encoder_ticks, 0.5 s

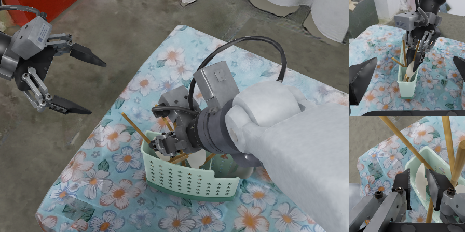R joints 38 60 -101 88 94 -19 -24, 485 27 178, 2 61 -79, 91 -35 -24, 22. L joints -9 -12 58 -114 -65 5 29, 450 111 322, 36 -83 -42, -92 -40 0, 95. Camera 159 -217 868, 47 30 -83, 54 -84 0
2479,2734,898,3049,3116,1832,1776,22,1946,1907,2711,755,1304,2110,2376,95

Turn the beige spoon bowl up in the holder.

2518,2701,895,3076,3113,1813,1756,22,1946,1907,2711,755,1304,2110,2376,95
